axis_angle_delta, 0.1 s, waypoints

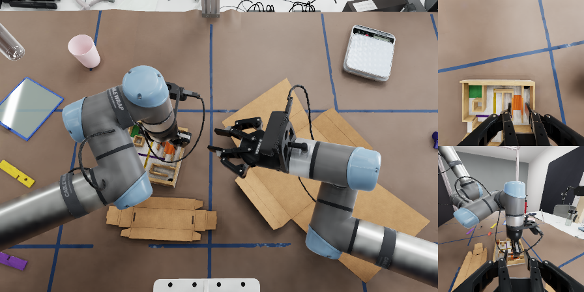R 422 -23 198, 33 87 -36, 94 -35 0, 41. L 473 109 37, 1 0 -100, -20 -98 0, 35. Camera 189 -20 792, 35 -1 -94, -1 -100 1

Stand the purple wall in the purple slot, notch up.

right position: 0.0 0.0 0.0; rotation: -0.39 0.81 -0.43 0.9; gripper: 4.0
left position: -0.5 0.8 6.0; rotation: 0.59 -0.01 -0.81 0.7; gripper: 6.0
